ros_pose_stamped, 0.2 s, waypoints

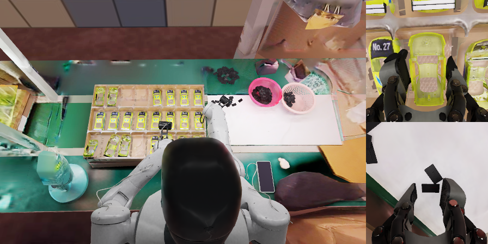R 575 -213 18, 28 -26 -92, -66 -75 1, 39. L 414 92 80, 43 2 -90, -5 -100 -5, 57. Camera 29 29 1281, 39 -2 -92, -3 -100 1
right_pose: {position: {x: 0.5755, y: -0.2133, z: 0.0181}, orientation: {x: 0.917, y: -0.346, z: 0.182, w: 0.074}}
right_gripper: {position: 0.0393}
left_pose: {position: {x: 0.4135, y: 0.0920, z: 0.0797}, orientation: {x: -0.975, y: 0.028, z: -0.222, w: 0.018}}
left_gripper: {position: 0.0566}

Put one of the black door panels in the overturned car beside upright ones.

right_pose: {position: {x: 0.5725, y: -0.2142, z: 0.0149}, orientation: {x: 0.918, y: -0.347, z: 0.177, w: 0.074}}
right_gripper: {position: 0.0391}
left_pose: {position: {x: 0.4124, y: 0.0913, z: 0.0788}, orientation: {x: -0.975, y: 0.029, z: -0.221, w: 0.017}}
left_gripper: {position: 0.0156}
